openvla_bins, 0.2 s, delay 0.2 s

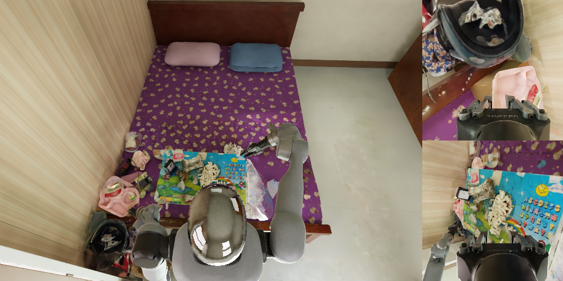R 191 88 1428, -72 47 52, 68 30 67, 37. L -512 455 1528, -64 19 75, -62 -69 -36, 25. Camera 1712, -2 -56 -83

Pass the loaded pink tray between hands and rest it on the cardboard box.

128 128 128 128 128 128 95 128 129 128 127 128 127 63
